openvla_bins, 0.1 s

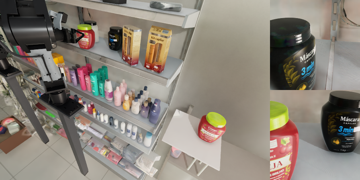R -322 -306 724, 53 -39 75, 85 31 -43, 98. L -657 -461 868, 34 -48 81, 94 26 -23, 98. Camera 600, 8 -79 -60

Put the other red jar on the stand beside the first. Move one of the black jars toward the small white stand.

121 126 131 128 126 127 255 122 126 131 127 127 127 254
